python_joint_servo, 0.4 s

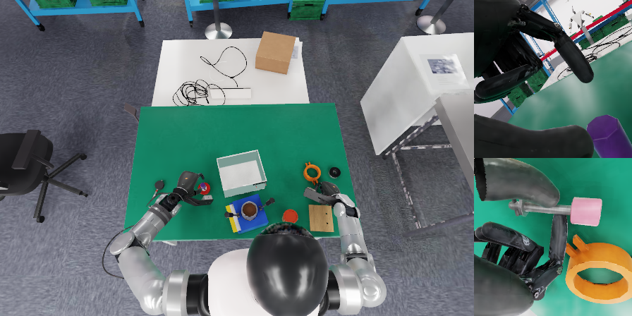R joints -12 -21 1 -71 48 28 -6, 410 -341 38, 5 38 -92, 98 -21 -3, 9, tips 35 139 90, 44 126 140, 30 99 79, 7 105 80, -18 110 73. L joints -38 40 -60 -78 -51 2 4, 457 236 114, 29 -8 -95, -93 23 -30, 43, tips 83 -120 108, 92 -136 137, 48 -91 76, 27 -99 79, 11 -103 74. Camera 51 53 1287, 42 0 -91, -4 -100 -2
right.servo_j([-0.211, -0.373, 0.025, -1.236, 0.842, 0.483, -0.105])
right.gripper.move(0.009)
right.move_thumb(0.035, 0.139, 0.090)
right.move_index(0.044, 0.126, 0.140)
right.move_middle(0.030, 0.099, 0.079)
right.move_ring(0.007, 0.105, 0.080)
right.move_little(-0.018, 0.110, 0.073)
left.servo_j([-0.658, 0.693, -1.041, -1.360, -0.884, 0.027, 0.071])
left.gripper.move(0.043)
left.move_thumb(0.083, -0.120, 0.108)
left.move_index(0.092, -0.136, 0.137)
left.move_middle(0.048, -0.091, 0.076)
left.move_ring(0.027, -0.099, 0.079)
left.move_little(0.011, -0.103, 0.074)

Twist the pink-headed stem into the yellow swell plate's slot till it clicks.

right.servo_j([-0.451, -0.446, 0.264, -0.845, 0.958, 0.359, -0.520])
right.gripper.move(0.000)
right.move_thumb(0.035, 0.139, 0.091)
left.gripper.move(0.048)
left.move_thumb(0.083, -0.120, 0.107)
